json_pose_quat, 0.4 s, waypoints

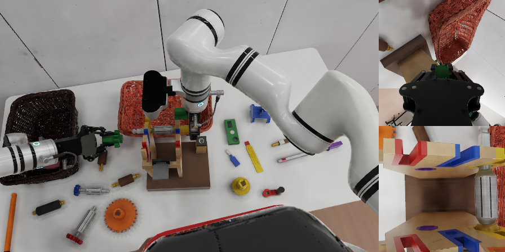R 404 -35 179, 2 1 -100, 99 -16 2, 35. L 427 190 168, 31 -76 -57, 75 -17 64, 22. Camera 112 38 792, 44 -10 -89, -21 -98 0
{"right": {"position": [0.404, -0.035, 0.179], "rotation": [0.002, 0.763, 0.646, 0.010], "gripper": 0.035}, "left": {"position": [0.427, 0.190, 0.168], "rotation": [0.457, 0.763, 0.451, -0.068], "gripper": 0.022}}

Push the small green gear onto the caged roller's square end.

{"right": {"position": [0.404, -0.032, 0.180], "rotation": [-0.002, 0.761, 0.648, 0.014], "gripper": 0.000}, "left": {"position": [0.435, 0.177, 0.174], "rotation": [0.467, 0.752, 0.460, -0.077], "gripper": 0.000}}
